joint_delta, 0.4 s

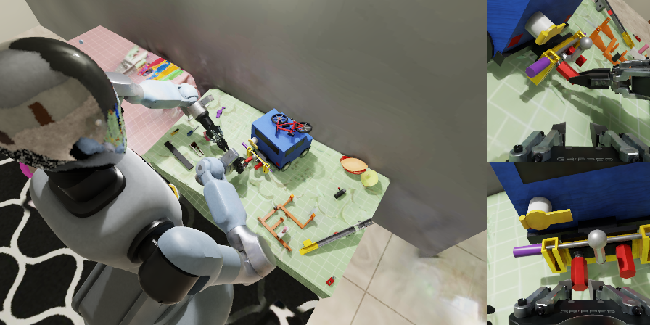R joints -32 80 -39 87 75 -2 69, 520 67 48, 72 5 -69, -13 -97 -21, 19. L joints 0 -49 65 -44 -67 9 73, 499 170 65, -8 -85 -53, -79 -27 55, 27. Camera -15 -393 1122, 41 36 -84, 67 -75 0

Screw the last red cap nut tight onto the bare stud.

R506501497494502502499481 L500500500500500500500499
